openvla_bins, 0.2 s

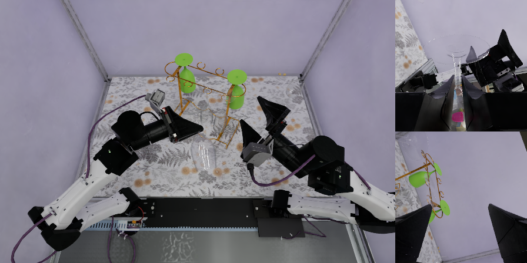R 144 -50 577, -73 -65 22, 33 -61 -72, 90. L 1 -13 635, 90 -38 22, 14 -23 -96, 10. Camera 940, -1 -50 -86

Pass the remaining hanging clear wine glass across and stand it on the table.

122 145 124 135 130 106 255 136 128 115 109 141 135 0
